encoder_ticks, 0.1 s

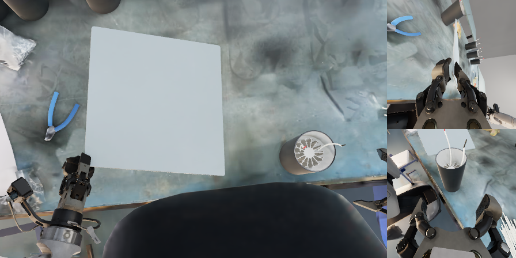R joints -123 20 45 -100 -44 -4 -66, 195 -363 140, 48 77 -42, 85 -53 0, 120. L joints 87 -12 -18 -132 -17 -4 60, 276 237 183, 92 -20 -32, 18 -52 84, 6. Camera 193 12 1015, 15 -1 -99, -9 -100 0
647,2272,2556,912,1549,2004,1297,120,3038,1916,1846,543,1851,2007,2730,6

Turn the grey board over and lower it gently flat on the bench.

647,2272,2556,912,1549,2004,1297,121,3056,1863,1860,598,1836,1946,2731,0
